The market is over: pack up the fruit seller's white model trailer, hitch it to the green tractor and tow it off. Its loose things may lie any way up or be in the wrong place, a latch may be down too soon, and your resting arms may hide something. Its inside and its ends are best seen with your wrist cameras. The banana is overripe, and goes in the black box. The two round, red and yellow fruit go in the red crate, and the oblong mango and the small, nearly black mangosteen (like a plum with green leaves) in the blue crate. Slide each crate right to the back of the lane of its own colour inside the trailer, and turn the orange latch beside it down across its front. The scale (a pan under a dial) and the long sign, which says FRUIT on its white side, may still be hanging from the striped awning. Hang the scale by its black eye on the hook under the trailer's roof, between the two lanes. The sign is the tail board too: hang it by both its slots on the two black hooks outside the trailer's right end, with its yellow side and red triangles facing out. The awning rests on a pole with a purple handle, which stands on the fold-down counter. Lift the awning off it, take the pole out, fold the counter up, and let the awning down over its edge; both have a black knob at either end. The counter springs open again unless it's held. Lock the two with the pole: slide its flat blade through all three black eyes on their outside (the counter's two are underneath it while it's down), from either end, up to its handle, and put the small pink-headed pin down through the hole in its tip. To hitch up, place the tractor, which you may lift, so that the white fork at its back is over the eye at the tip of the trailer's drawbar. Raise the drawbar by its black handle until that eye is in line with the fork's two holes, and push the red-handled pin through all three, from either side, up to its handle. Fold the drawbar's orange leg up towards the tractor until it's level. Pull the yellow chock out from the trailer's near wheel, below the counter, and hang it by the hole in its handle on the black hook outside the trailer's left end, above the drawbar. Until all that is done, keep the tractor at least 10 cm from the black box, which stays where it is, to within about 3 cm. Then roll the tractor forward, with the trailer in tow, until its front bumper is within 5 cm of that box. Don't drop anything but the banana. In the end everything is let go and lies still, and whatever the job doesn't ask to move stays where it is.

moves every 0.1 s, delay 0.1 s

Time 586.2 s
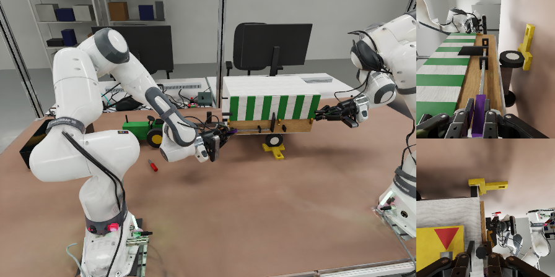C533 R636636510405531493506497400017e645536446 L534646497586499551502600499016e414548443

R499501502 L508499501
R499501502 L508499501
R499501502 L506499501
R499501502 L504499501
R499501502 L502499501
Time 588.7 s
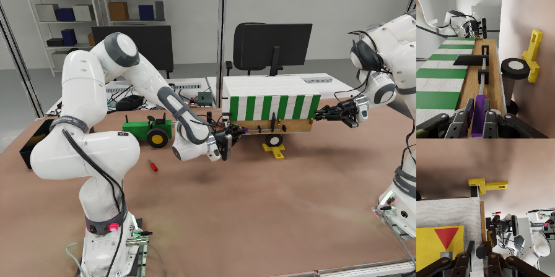C533 R636636510405531493506497400017e645536446 L548646498586499550503600498016e421552446

R499501502 L511500501
R499501502 L511500501
R499501502 L510500500
R499501502 L510500500
R499501502 L508500500
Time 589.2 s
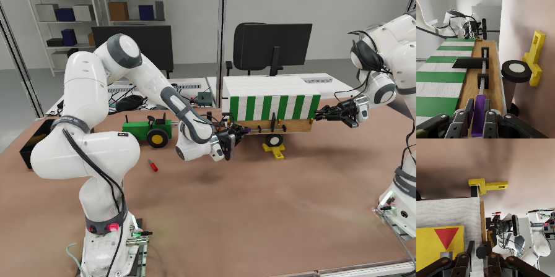C533 R636636510405531493506497400017e645536446 L551646498586499551503600498016e423553446

R499501502 L506500500
R499501502 L504500500
R499501502 L503500500
R499501502 L502500500
R499501502
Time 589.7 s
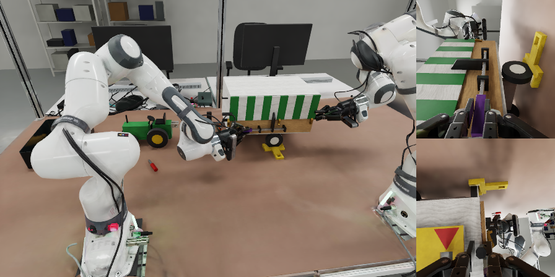C533 R636636510405531493506497400017e645536446 L552646498586499551503600498016e423553447

R499501502
R499501502
R499501502
R499501502
R499501502
R499501502
R499501502
R499501502 L505500500
R499501502 L510500500
R499501502 L515500500
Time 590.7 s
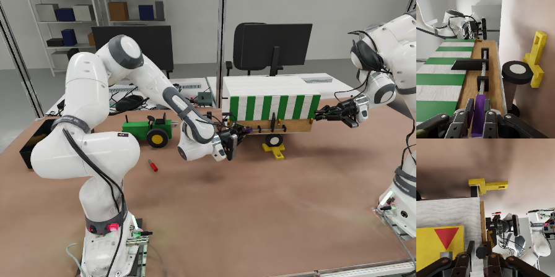C533 R636636510405531493506497400017e645536446 L553646498586499551503600498016e424554447

R499501502 L518501500
R499501502 L519500500
R499501502 L519500500
R499501502 L513500500e503509504
R499501502 L508500499e500507503
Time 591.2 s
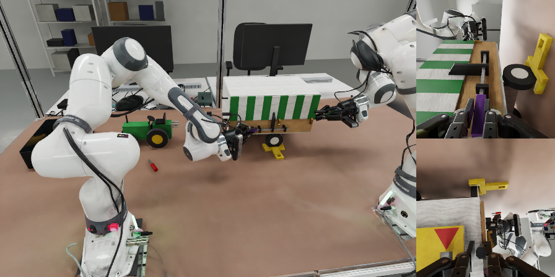C533 R636636510405531493506497400017e645536446 L559646498586498551503600499016e427556448

R499501502 L503500499
R499501502
R499501502 L499500498
R499501502 L498500498
R499501502 L498500498
